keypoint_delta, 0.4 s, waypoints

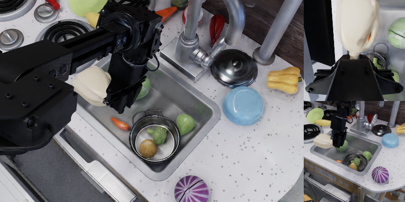R -51 496 248, -27 91 -31, 58 41 70, 16. Camera 550, 0 89 45, 100 0 0

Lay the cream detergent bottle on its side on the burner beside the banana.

R500498502506504505500498496
